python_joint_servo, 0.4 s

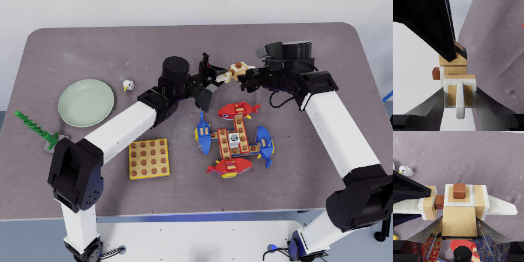R joints 10 100 92 -36 -26 -3, 455 -140 230, 54 56 -63, 50 -82 -29, 31. L joints -34 115 90 7 24 87, 463 -79 224, 50 -82 -29, -32 13 -94, 31. Camera 2 5 866, 41 -1 -91, 0 -100 1
right.servo_j([0.173, 1.743, 1.597, -0.629, -0.458, -0.045])
right.gripper.move(0.031)
left.servo_j([-0.589, 2.001, 1.562, 0.126, 0.421, 1.522])
left.gripper.move(0.031)

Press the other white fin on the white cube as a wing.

right.servo_j([0.170, 1.745, 1.595, -0.629, -0.435, -0.047])
right.gripper.move(0.000)
left.servo_j([-0.588, 1.993, 1.564, 0.132, 0.437, 1.531])
left.gripper.move(0.000)
